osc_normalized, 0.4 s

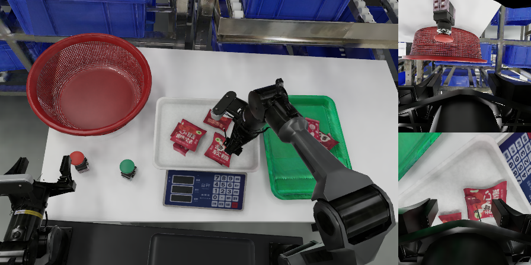R 296 -153 141, 6 4 -100, -83 55 -3, 81. L 174 320 149, 95 12 -30, -14 99 -5, 86. Camera -26 4 857, 41 -6 -91, 7 -99 10

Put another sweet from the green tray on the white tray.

[0.147, -0.339, 0.004, 0.014, -0.002, -0.414, -0.67, 0.000, 0.000, 0.000, 0.000, 0.000, 0.000, -1.00]
